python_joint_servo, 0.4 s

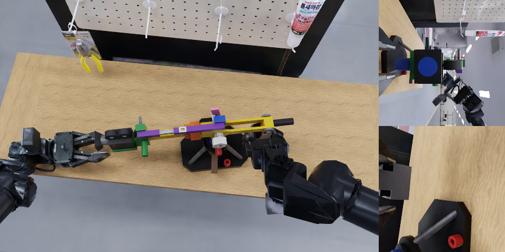R joints -71 -57 92 -120 79 -17 57, 483 -152 251, 71 10 -70, -20 98 -6, 57. L joints -29 50 -64 -58 73 -44 -76, 415 243 231, 18 -98 5, -98 -18 -1, 33. Camera 136 -7 1164, 36 4 -93, 11 -99 0
right.servo_j([-1.233, -1.003, 1.613, -2.088, 1.379, -0.303, 0.992])
right.gripper.move(0.057)
left.servo_j([-0.510, 0.867, -1.121, -1.006, 1.274, -0.765, -1.322])
left.gripper.move(0.033)

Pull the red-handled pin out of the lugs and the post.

right.servo_j([-1.243, -1.116, 1.592, -2.223, 1.312, -0.296, 0.976])
